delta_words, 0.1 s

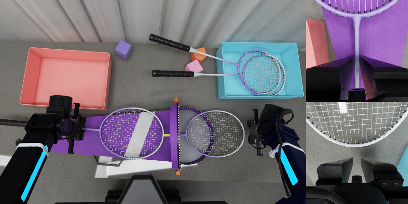R 438 811 17, 28 96 0, 1 -1 100, 18. L -238 764 29, 9 100 0, -8 0 -100, 8. Camera 897, 3 98 17, 100 -3 0

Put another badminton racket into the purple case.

R left 19 down 19 away 1 ccw 1 open 1 L right 0 tipaway 0 close 8
